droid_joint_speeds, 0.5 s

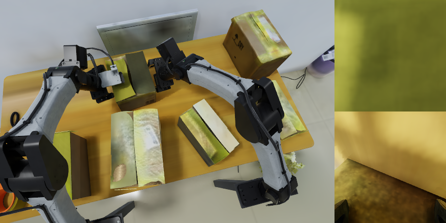R joints 26 137 110 -26 -17 111, 514 0 44, 37 52 -77, -88 -6 -47, 81. L joints -10 129 105 -45 17 74, 504 173 62, 30 -35 -89, -95 -9 -28, 81. Camera 120 26 709, 33 -8 -94, -22 -97 0

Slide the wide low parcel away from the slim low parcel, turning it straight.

[-0.03, -0.04, -0.06, 0.01, 0.01, 0.00, 0.18, 0.09, 0.03, 0.06, -0.08, 0.05, 0.13, 0.18]
